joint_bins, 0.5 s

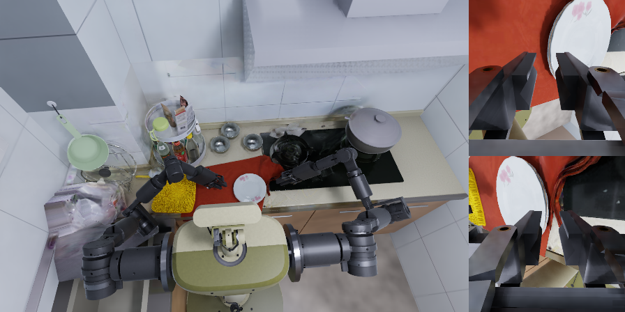R joints -64 43 76 -96 91 91 28, 411 -272 91, 7 67 -74, -7 -74 -67, 17. L joints -123 -92 141 -104 -41 90 -73, 411 27 98, 5 -57 -82, 7 -82 57, 18. Camera -171 -4 1278, 54 -3 -84, -7 -100 -1

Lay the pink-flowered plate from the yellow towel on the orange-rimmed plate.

done
